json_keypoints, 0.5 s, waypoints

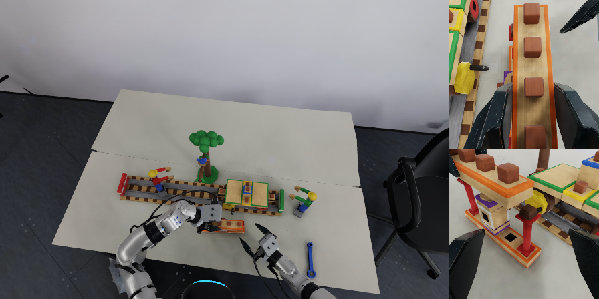R 280 -103 91, 67 71 -22, 73 -69 0, 70. L 296 6 118, 1 -70 -72, -100 -4 3, 31. Camera 49 -21 1073, 49 3 -87, 9 -100 1
{"right": {"points": [199.3, -188.4, 117.1, 247.2, -72.4, 91.3, 312.5, -134.3, 91.1]}, "left": {"points": [295.0, 90.2, 203.6, 270.5, 5.5, 118.4, 321.7, 7.5, 117.0]}}

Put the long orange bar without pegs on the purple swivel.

{"right": {"points": [189.6, -183.8, 116.3, 243.1, -69.9, 92.3, 305.5, -134.9, 91.5]}, "left": {"points": [303.6, 80.9, 203.0, 298.3, -3.7, 117.4, 318.2, -2.4, 117.2]}}
